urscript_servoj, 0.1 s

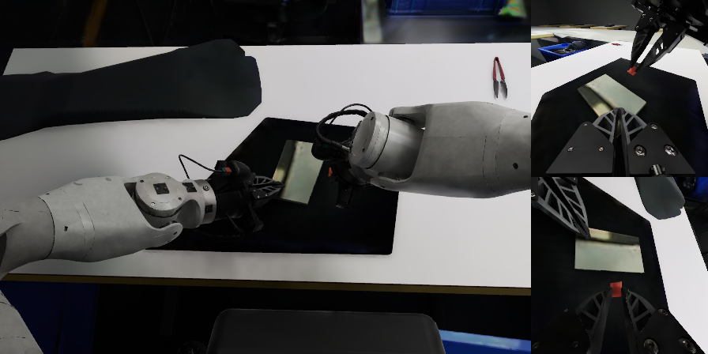R joints 6 -62 -38 -91 72 30 -1, 495 -45 55, 38 27 -88, 91 -27 31, 16. L joints 15 -43 33 -86 -72 -14 -9, 475 68 30, 44 -74 -50, -86 -51 0, 0. Camera 5 8 868, 51 8 -86, 5 -100 -7
servoj([0.1110, -1.0866, -0.6718, -1.5962, 1.2549, 0.5296, -0.0212]) # right
rq_move(206) # right
servoj([0.2541, -0.7477, 0.5702, -1.4939, -1.2604, -0.2518, -0.1550]) # left
rq_move(255) # left

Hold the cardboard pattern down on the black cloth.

servoj([0.1121, -1.0226, -0.6905, -1.6187, 1.2327, 0.4718, 0.0015]) # right
rq_move(255) # right
